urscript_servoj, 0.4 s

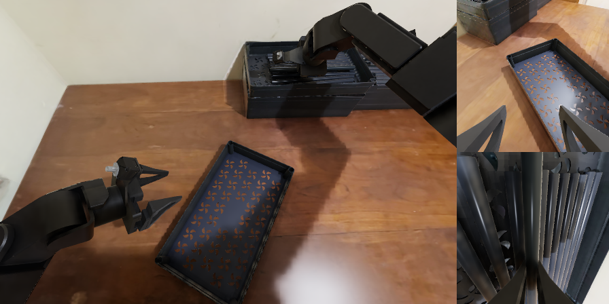R joints -61 24 57 -58 -4 54 48, 740 -200 128, 50 -4 -87, 87 3 50, 10. L joints -19 -35 -2 125 40 -37 -42, 363 146 148, 46 -73 -50, -85 -53 0, 60. Torso joints 60. Base. Camera 221 28 537, 49 0 -87, -1 -100 0
servoj([-1.0647, 0.4163, 0.9873, -1.0169, -0.0743, 0.9438, 0.8303]) # right
rq_move(229) # right
servoj([-0.3336, -0.6135, -0.0306, 2.1784, 0.6905, -0.6416, -0.7246]) # left
rq_move(102) # left
set_torso([0.060])
set_base([0.000, 0.000, 0.0000])

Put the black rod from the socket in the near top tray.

servoj([-1.0662, 0.4151, 0.9892, -1.0159, -0.0752, 0.9387, 0.8299]) # right
rq_move(189) # right
set_base([0.000, 0.000, -0.0001])
